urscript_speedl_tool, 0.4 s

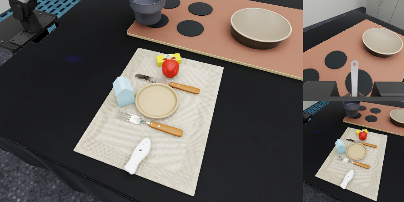R 62 314 663, 82 49 31, 36 -2 -93, 14. Camera 468, -1 82 58, 100 2 0

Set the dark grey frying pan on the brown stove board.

speedl(in_tool([0.077, 0.042, 0.117, -0.05, 0.00, 0.03]), a=5)
rq_move(255)
